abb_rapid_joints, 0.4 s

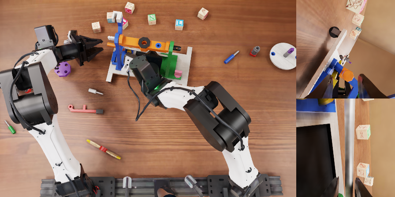R joints 41 127 70 21 39 -58, 469 22 55, 89 -5 -46, 45 -16 88, 18. L joints 14 133 85 -11 68 -55, 502 217 68, 42 -85 -31, 47 -9 88, 30. Camera 37 35 886, 30 0 -95, -1 -100 -1
T_ROB_R: MoveAbsJ [41.3,127.3,70.3,21.0,38.7,-58.3], vmax, fine, tool0;
T_ROB_R: g_MoveTo 18.3;
T_ROB_L: MoveAbsJ [14.1,133.1,84.7,-11.4,68.3,-55.4], vmax, fine, tool0;
T_ROB_L: g_MoveTo 29.7;

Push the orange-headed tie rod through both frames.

T_ROB_R: MoveAbsJ [41.3,127.3,70.1,22.3,38.6,-60.0], vmax, fine, tool0;
T_ROB_R: g_MoveTo 17.5;
T_ROB_L: g_MoveTo 30.2;
